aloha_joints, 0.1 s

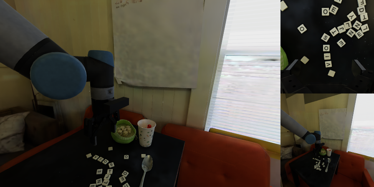R joints -205 -84 127 -132 -90 61, 445 -58 122, 0 0 -100, -100 -7 0, 85. Camera 203 -382 400, 79 55 -26, 58 -81 4
[-3.573, -1.474, 2.217, -2.309, -1.571, 1.065, 1.00]

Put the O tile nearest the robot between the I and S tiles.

done
